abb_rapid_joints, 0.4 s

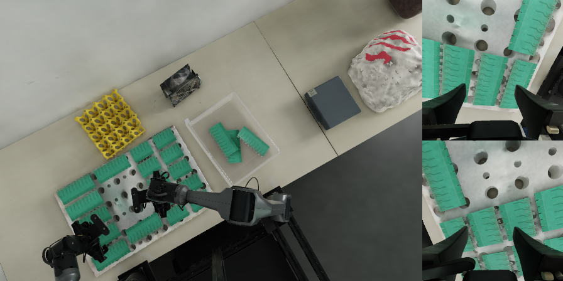R joints 53 117 -90 9 59 -25, 239 64 94, -4 17 -99, 96 -28 -9, 71. L joints 9 83 -44 0 59 85, 213 325 111, -5 -1 -100, -97 -24 5, 78. Camera 194 -121 1111, 13 -8 -99, -48 -88 0
T_ROB_R: MoveAbsJ [53.0,117.3,-89.6,9.2,59.3,-24.9], vmax, fine, tool0;
T_ROB_R: g_MoveTo 71.0;
T_ROB_L: MoveAbsJ [8.8,83.5,-44.4,-0.5,58.8,84.9], vmax, fine, tool0;
T_ROB_L: g_MoveTo 77.6;

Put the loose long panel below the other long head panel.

T_ROB_R: MoveAbsJ [37.4,107.9,-77.4,8.9,54.9,-17.0], vmax, fine, tool0;
T_ROB_R: g_MoveTo 77.1;
T_ROB_L: MoveAbsJ [-15.8,82.9,-38.4,-2.6,53.5,69.2], vmax, fine, tool0;
T_ROB_L: g_MoveTo 76.5;
